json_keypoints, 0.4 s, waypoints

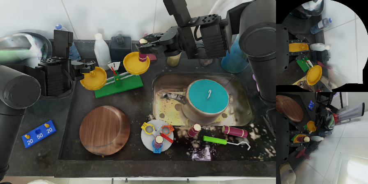R 573 139 275, 49 67 -56, 81 -59 0, 31. L 579 359 162, 75 -14 -65, -19 -98 0, 33. Camera 140 162 691, 50 -1 -87, -1 -100 0
{"right": {"points": [514.5, 58.9, 342.2, 552.8, 154.0, 274.8, 594.1, 123.6, 274.9]}, "left": {"points": [489.6, 375.8, 240.0, 574.4, 332.6, 162.3, 584.6, 384.6, 162.5]}}

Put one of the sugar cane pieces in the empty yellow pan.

{"right": {"points": [548.8, 88.9, 269.9, 609.2, 168.2, 202.4, 623.8, 154.6, 202.4]}, "left": {"points": [489.6, 375.8, 240.0, 574.3, 332.0, 162.3, 584.7, 385.3, 162.6]}}
